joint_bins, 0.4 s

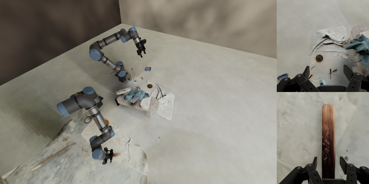R joints -116 -139 -90 -41 90 -62, 550 -713 27, 0 0 -100, 59 -81 0, 62. L joints -43 -53 -109 -86 70 42, 373 368 575, 49 2 -87, 2 -100 -1, 88. Camera 865 -590 1245, -31 52 -80, 86 51 0

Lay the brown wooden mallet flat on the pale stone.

128 127 128 130 128 128 178 128 128 128 128 128 128 255
